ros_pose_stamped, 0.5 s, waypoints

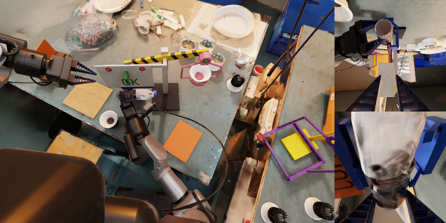R 451 77 81, 87 47 -16, -17 -3 -98, 49. L 457 159 209, 12 -84 -53, 99 14 0, 29. Camera 146 -165 762, 35 4 -94, 11 -99 0
right_pose: {position: {x: 0.4509, y: 0.0766, z: 0.0811}, orientation: {x: -0.643, y: 0.411, z: -0.316, w: 0.564}}
right_gripper: {position: 0.0491}
left_pose: {position: {x: 0.4572, y: 0.1591, z: 0.2091}, orientation: {x: 0.575, y: 0.659, z: -0.317, w: 0.366}}
left_gripper: {position: 0.0291}

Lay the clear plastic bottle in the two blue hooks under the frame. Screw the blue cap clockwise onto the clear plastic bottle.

right_pose: {position: {x: 0.4614, y: 0.0777, z: 0.0694}, orientation: {x: -0.642, y: 0.411, z: -0.317, w: 0.565}}
right_gripper: {position: 0.0376}
left_pose: {position: {x: 0.4570, y: 0.1595, z: 0.2097}, orientation: {x: 0.577, y: 0.658, z: -0.318, w: 0.364}}
left_gripper: {position: 0.0283}
